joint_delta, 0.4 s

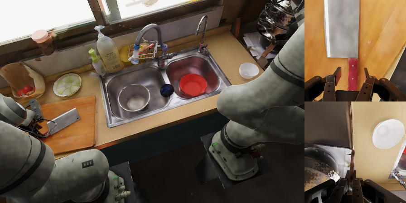R joints -47 7 -7 -133 46 148 90, 377 -736 179, 45 1 -89, 4 100 4, 9. L joints 3 5 33 -152 -3 157 111, 342 564 75, -1 3 -100, -96 -28 0, 54. Camera -127 33 831, 51 -7 -86, -29 -95 -9

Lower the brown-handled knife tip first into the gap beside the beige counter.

R504552511513546532460491 L500500500500500500500501
